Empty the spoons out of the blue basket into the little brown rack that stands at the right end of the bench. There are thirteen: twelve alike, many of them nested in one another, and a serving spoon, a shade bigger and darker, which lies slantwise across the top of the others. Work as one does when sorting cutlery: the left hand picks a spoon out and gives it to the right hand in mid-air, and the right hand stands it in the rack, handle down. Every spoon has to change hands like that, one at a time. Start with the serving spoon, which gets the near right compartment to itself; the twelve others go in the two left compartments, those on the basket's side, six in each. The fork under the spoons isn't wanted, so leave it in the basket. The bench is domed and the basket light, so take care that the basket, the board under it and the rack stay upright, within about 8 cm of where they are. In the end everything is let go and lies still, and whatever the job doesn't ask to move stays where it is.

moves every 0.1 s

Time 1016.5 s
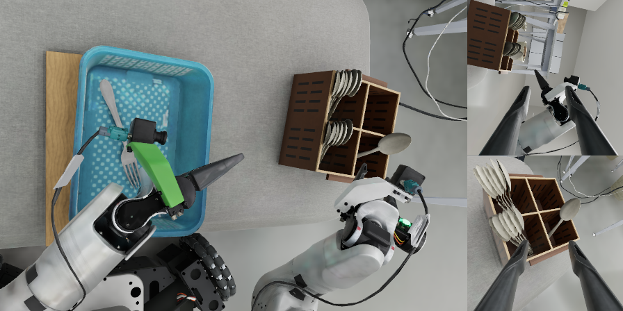C619 R631620231565553554576458450040e594635180 L565620240591501541493402516035e501631190

R497491487499501503500e465496516
R498499497
hold
hold
hold
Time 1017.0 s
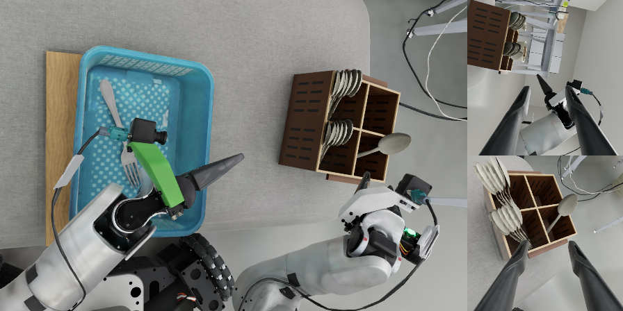C619 R630619229564555554576460449040e586634184 L565620240591501541493402516035e501631190

hold
hold
hold
hold
hold
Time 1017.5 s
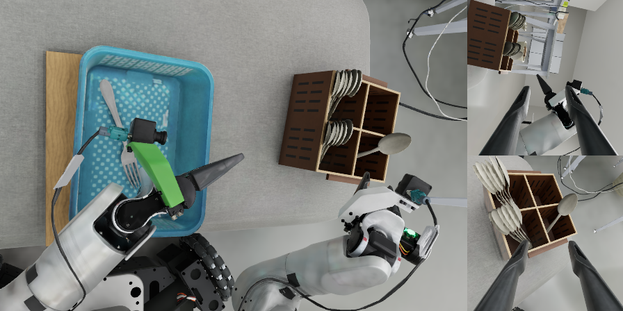C619 R630619229564555553576460449040e586634184 L565620240591501541493402516035e501631190

hold
hold
hold
hold
hold
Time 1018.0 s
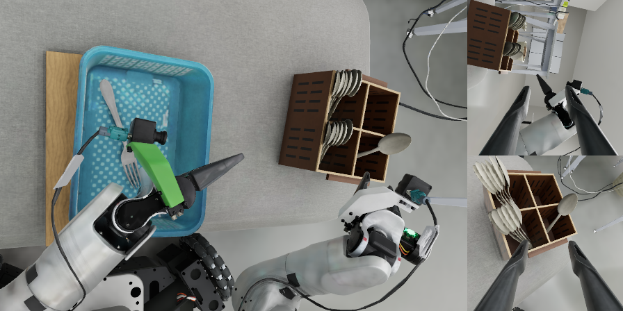C619 R630619229564555553576460449040e586634184 L565620240591501541493402516035e501631190

done
